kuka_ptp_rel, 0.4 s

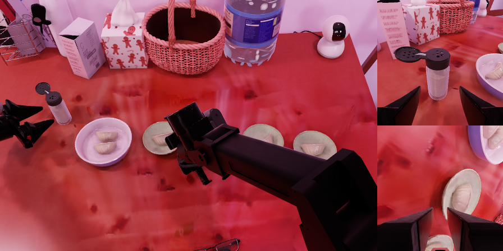R joints 38 132 96 -17 1 90, 445 58 31, 48 37 -80, 62 50 60, 20. L joints 26 133 84 1 62 44, 519 400 56, 68 -65 -35, -69 -73 1, 57. Camera 8 -18 708, 60 6 -79, 6 -100 -3

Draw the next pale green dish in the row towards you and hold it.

R: PTP_REL {A1 -6.14, A2 -11.41, A3 -14.02, A4 2.53, A5 -3.75, A6 -4.81}
R: GRIP(21.2)
L: GRIP(58.4)
